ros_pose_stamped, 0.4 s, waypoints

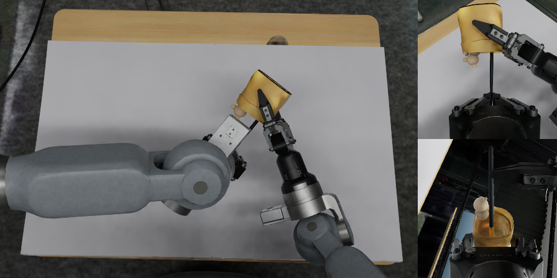R 477 -94 188, 90 37 21, -32 27 91, 66. L 377 -36 141, 38 -22 -90, -62 -78 -7, 4. Camera 98 3 1115, 30 1 -96, 2 -100 0
right_pose: {position: {x: 0.4768, y: -0.0936, z: 0.1882}, orientation: {x: 0.244, y: 0.581, z: 0.552, w: 0.546}}
right_gripper: {position: 0.0662}
left_pose: {position: {x: 0.3771, y: -0.0363, z: 0.1411}, orientation: {x: 0.919, y: -0.327, z: 0.219, w: 0.039}}
left_gripper: {position: 0.0038}

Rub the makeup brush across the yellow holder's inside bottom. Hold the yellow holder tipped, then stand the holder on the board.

right_pose: {position: {x: 0.4764, y: -0.0951, z: 0.1876}, orientation: {x: 0.245, y: 0.581, z: 0.550, w: 0.548}}
right_gripper: {position: 0.0260}
left_pose: {position: {x: 0.3877, y: -0.0444, z: 0.1467}, orientation: {x: 0.918, y: -0.329, z: 0.220, w: 0.037}}
left_gripper: {position: 0.0000}
